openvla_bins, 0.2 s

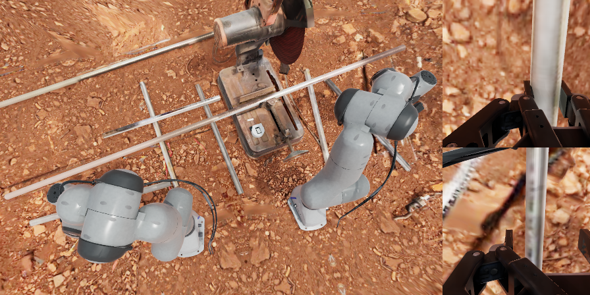R 796 -169 1263, 0 30 95, -83 53 -16, 68. L -571 265 1172, 1 31 95, -28 -91 30, 28. Camera 1264, 0 -30 -96

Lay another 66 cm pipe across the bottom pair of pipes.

128 128 128 128 128 128 198 145 114 122 125 129 126 0
